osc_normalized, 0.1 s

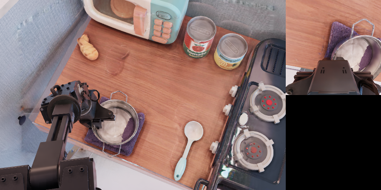R 234 110 40, 5 -13 -99, 30 -95 14, 9. Camera 63 -71 767, 34 14 -93, 38 -92 0

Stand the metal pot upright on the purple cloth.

[-0.004, -0.002, -0.001, -0.005, 0.012, -0.001, -0.09]
